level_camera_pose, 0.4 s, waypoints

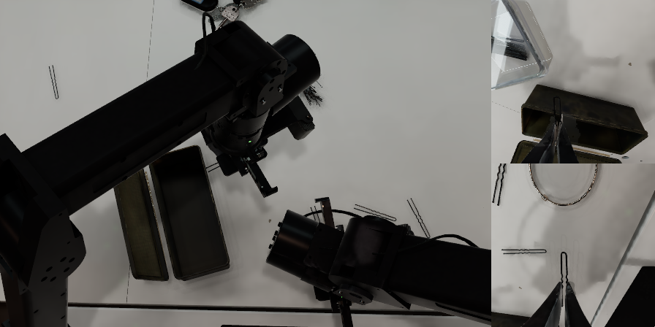R 68 790 118, -5 98 17, 15 17 -97, 5. L -65 741 258, -18 98 -2, 48 7 -87, 4. Camera 844, -5 95 32, 100 5 0
R517697279495598517515517403005 L484685315482598498548507413004

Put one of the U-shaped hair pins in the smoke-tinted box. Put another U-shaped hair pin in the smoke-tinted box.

R516691279483598506559515420000 L467694309475597492584517449000
